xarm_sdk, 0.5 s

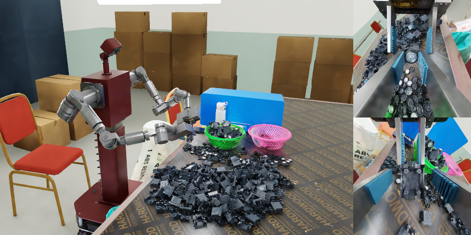R 529 -17 138, 24 84 -48, 87 3 49, 66. L 523 17 144, 32 -81 -49, -87 -5 -48, 23. Camera 1034 -1616 863, -32 88 -34, 94 34 0
right.set_servo_cartesian([528.8, -17.4, 138.5, 134.6, -46.4, 128.4])
right.set_gripper_position(756)
left.set_servo_cartesian([522.5, 16.9, 144.3, -135.2, -46.9, -122.4])
left.set_gripper_position(266)

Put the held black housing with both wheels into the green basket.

right.set_servo_cartesian([525.8, -23.8, 141.5, 134.7, -46.1, 128.0])
left.set_gripper_position(0)
